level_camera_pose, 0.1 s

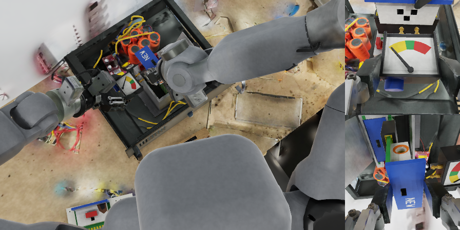R -46 1057 444, -26 88 39, -80 3 -60, 42. L -118 1090 406, 62 63 47, 60 0 -80, 60. Camera 1293, 0 96 28, 100 0 0
R489764361474588539420503440042 L470772351562563547560500420060

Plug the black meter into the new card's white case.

R489764361474588539420503440000 L472773353562562547560500420019
